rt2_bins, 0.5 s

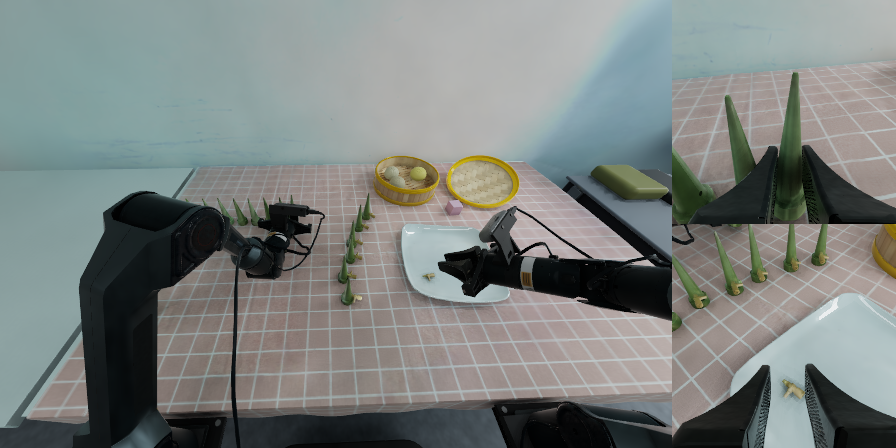R 281 -205 101, 59 54 -60, 67 -74 -1, 23. L 504 162 52, 97 -14 -20, -15 -99 -6, 16. Camera 10 49 515, 69 -3 -72, -4 -100 0

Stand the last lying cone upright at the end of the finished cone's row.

0 128 128 128 128 128 128 195 133 127 124 122 123 131 255
